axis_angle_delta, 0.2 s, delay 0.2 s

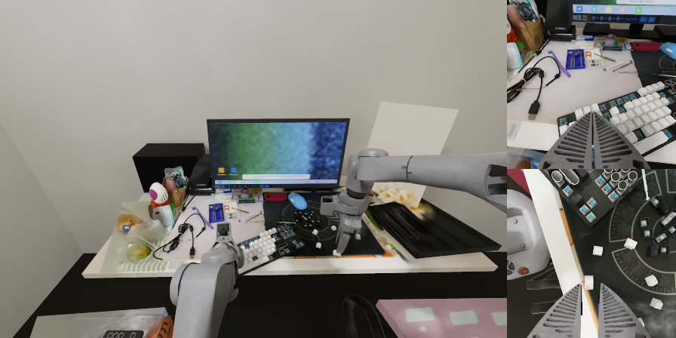R 561 -288 44, 0 0 -100, 96 -27 0, 30. L 530 117 63, 72 7 -69, 10 -100 0, 0. Base. Camera 46 25 668, 87 1 -50, 0 -100 -1

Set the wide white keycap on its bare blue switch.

right position: 0.2 0.0 -0.1; gripper: 3.0
left position: 0.0 0.1 -0.1; rotation: 0.85 0.01 0.53 0.2
base: 0.0 0.0 0.0
